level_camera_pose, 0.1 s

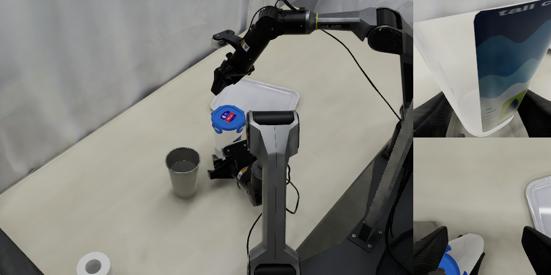R 45 764 937, -46 89 4, 57 26 78, 82. L 54 936 831, -34 38 86, 93 0 37, 68. Camera 964, 0 72 69, 100 1 0
R511691484454589504557526578082 L514734458466538586593500537068

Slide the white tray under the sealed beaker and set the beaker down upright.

R512693493453588507554523581079 L514733457467539586593500536027
